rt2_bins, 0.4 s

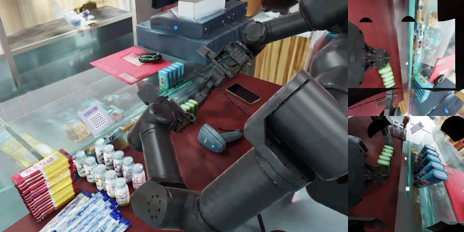R 522 -191 30, 32 50 -80, 19 -86 -46, 0. L 520 -56 31, 42 -51 -76, -22 -86 45, 0. Camera -69 622 694, 53 -63 -57, -76 -65 0

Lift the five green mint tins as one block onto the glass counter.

0 128 133 128 128 128 128 255 129 123 128 128 128 128 255
